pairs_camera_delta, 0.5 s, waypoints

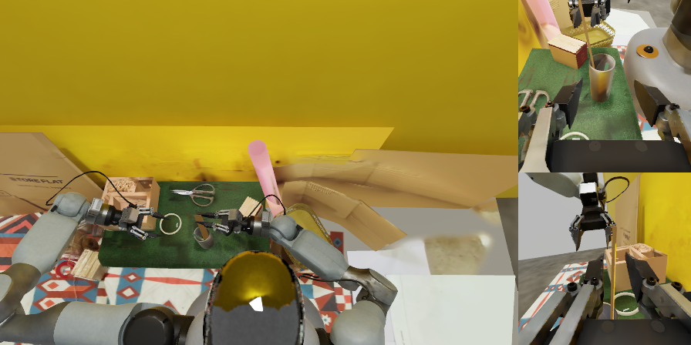R -208 161 1077, -99 -13 -5, 9 -84 53, 24. L -325 191 1074, 88 28 38, -9 89 -45, 59. Camera 1261, 1 -42 -91

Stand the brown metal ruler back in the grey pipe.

R: position x=+25 y=+6 z=+2 rotation rx=+0.8 ry=+0.0 rz=-0.1 grip=+1 | L: position x=+0 y=-1 z=+0 rotation rx=-0.2 ry=-0.2 rz=-0.3 grip=+1
